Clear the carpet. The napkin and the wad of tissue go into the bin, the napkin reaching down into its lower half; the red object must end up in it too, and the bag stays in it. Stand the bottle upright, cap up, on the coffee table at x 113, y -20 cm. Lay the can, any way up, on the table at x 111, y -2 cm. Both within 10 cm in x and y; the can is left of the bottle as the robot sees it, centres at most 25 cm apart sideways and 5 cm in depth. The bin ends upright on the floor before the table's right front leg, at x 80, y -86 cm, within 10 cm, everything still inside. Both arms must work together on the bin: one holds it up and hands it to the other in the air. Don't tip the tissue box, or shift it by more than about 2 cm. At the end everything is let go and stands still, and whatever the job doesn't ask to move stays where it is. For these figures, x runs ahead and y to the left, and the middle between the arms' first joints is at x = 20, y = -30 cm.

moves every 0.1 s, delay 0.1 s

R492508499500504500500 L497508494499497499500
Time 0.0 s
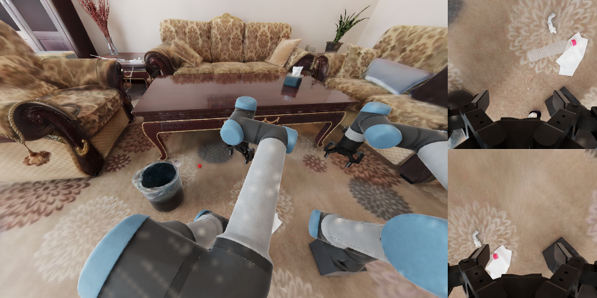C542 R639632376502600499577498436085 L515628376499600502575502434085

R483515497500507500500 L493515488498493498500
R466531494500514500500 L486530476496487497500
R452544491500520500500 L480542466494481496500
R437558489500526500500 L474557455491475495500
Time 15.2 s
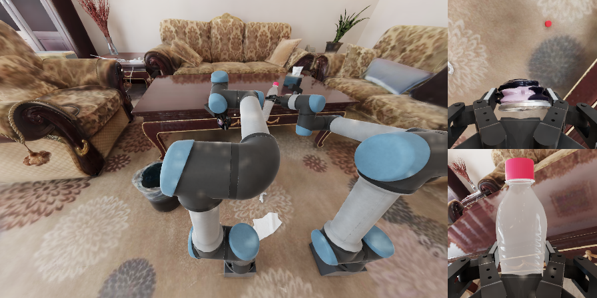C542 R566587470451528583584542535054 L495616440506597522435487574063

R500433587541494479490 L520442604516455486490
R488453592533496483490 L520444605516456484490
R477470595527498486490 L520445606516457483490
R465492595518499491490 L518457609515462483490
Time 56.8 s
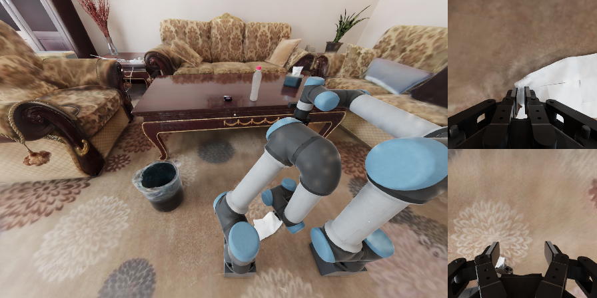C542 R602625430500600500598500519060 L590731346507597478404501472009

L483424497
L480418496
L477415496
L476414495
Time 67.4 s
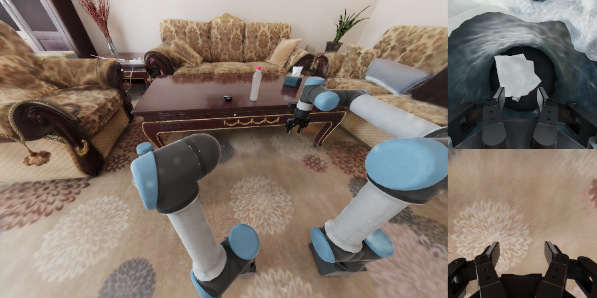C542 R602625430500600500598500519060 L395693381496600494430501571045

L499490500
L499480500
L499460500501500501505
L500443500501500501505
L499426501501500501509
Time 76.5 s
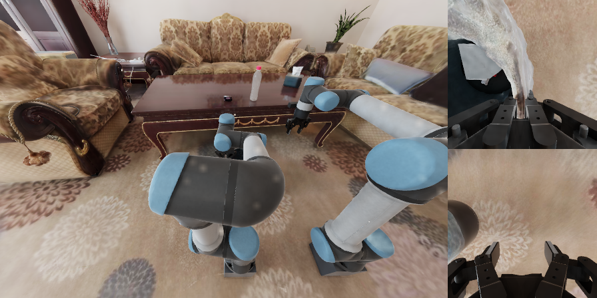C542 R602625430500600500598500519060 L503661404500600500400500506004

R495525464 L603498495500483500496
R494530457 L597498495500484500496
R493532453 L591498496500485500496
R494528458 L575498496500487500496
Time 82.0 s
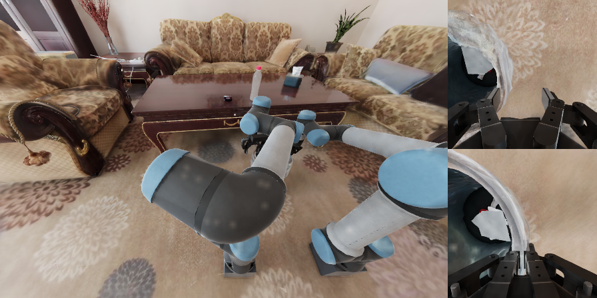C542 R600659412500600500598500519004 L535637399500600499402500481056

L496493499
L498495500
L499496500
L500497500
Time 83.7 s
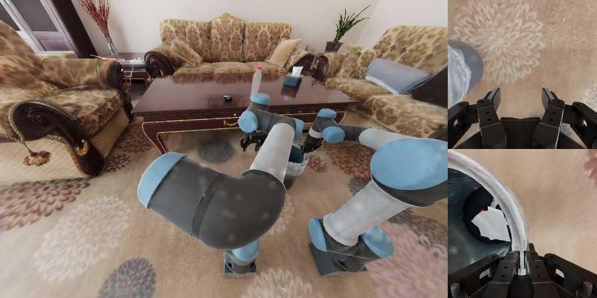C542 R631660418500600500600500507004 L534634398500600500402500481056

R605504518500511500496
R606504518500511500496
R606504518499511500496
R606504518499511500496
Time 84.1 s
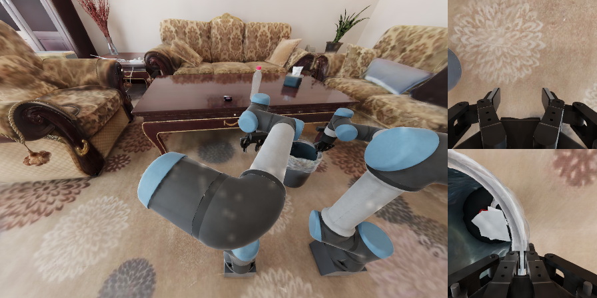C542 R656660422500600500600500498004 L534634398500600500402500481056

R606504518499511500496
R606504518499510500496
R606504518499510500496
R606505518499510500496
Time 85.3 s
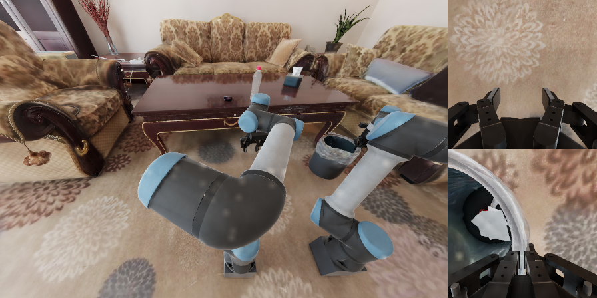C542 R731662436501600500596499471004 L534634398500600500402500481056

R538535506499504501496
R523543503
R512540501
R506536500
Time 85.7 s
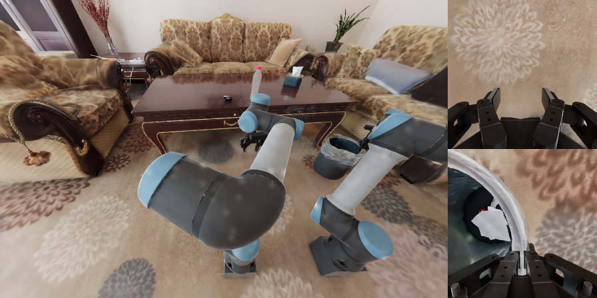C542 R742668438500600500595500467004 L534634398500600500402500481056

R502531500
R500527499
R499521499500500500540
R499515499500500500540
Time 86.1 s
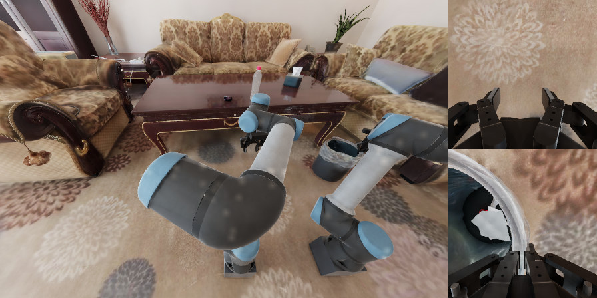C542 R743675438500600500594500467004 L534634398500600500402500481056

R499511499500500500540
R499507499499500501540
R499506499499500501538
R499506499499500501523
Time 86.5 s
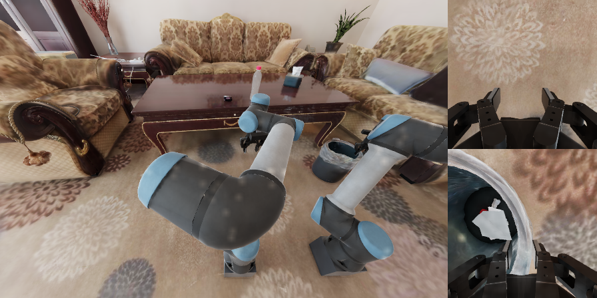C542 R743677438501600501594499467035 L534634398500600500402500481056

R499505499499500501507
R499503499499500500506
R499502499
hold
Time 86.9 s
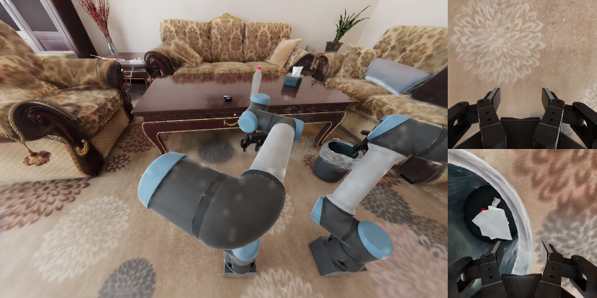C542 R743678438500600500594500467050 L534634398500600500402500481056

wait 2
R499489500
R499478500
R500455501
R500434501
R501420502501500500505
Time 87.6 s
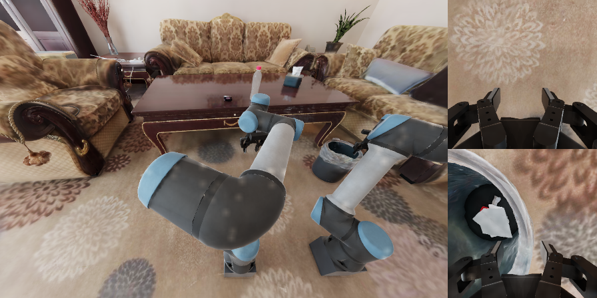C542 R743674437500600499594500467050 L534634398500600500402500481056

R501413502501500500505
R500422501501500500506
R500433501501500499506
R500452501
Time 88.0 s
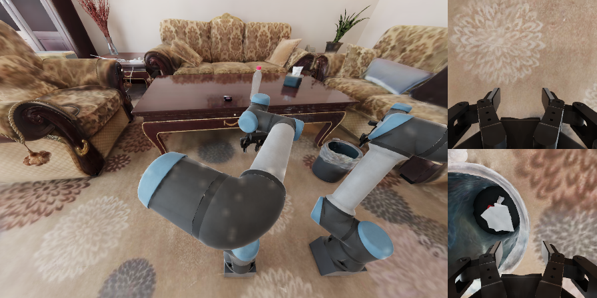C542 R743657438500600499594500467054 L534634398500600500402500481056

R500468501
R500480501
R500487501
R500491500
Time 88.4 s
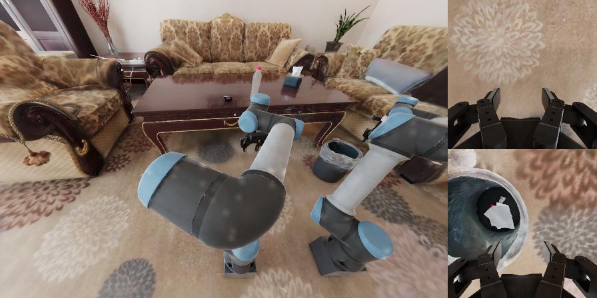C542 R743649438500600499594500467056 L534634398500600500402500481056

R501493500
R501496500
R500498500
hold
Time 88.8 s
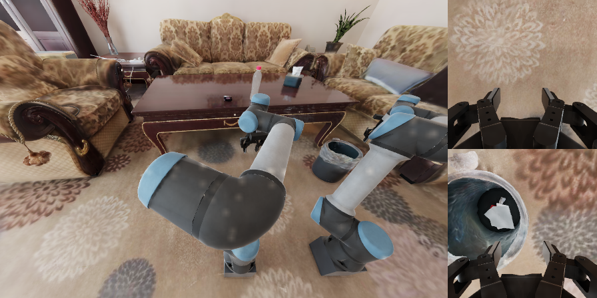C542 R743647438501600499594499467056 L534634398500600500402500481056

hold
hold
R500502500
R500502500
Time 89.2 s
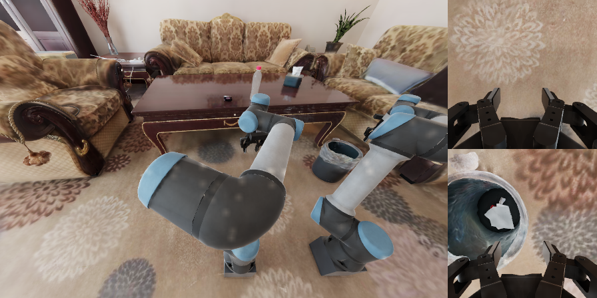C542 R743646438501600500594499467056 L534634398500600500402500481056

R500502500
R500502500
R500502500
R500502500
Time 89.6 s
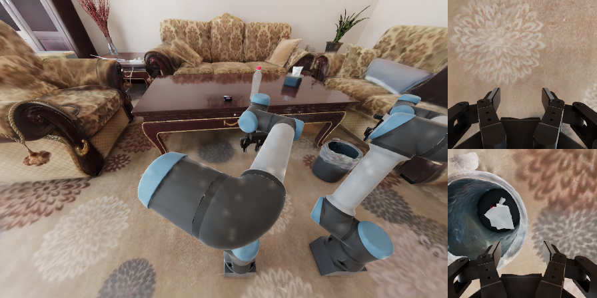C542 R743646438501600500594499467056 L534634398500600500402500481056

hold
hold
hold
hold
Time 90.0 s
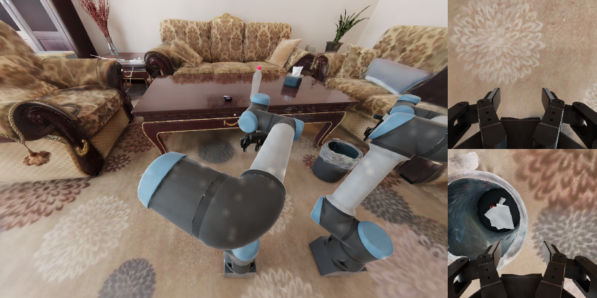C542 R743646438501600500594499467056 L534634398500600500402500481056

hold
hold
hold
hold
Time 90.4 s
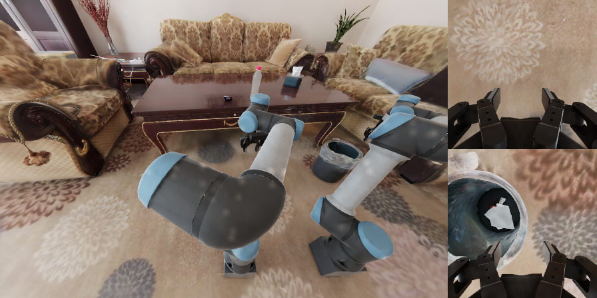C542 R743647438501600500594499467056 L534634398500600500402500481056

done
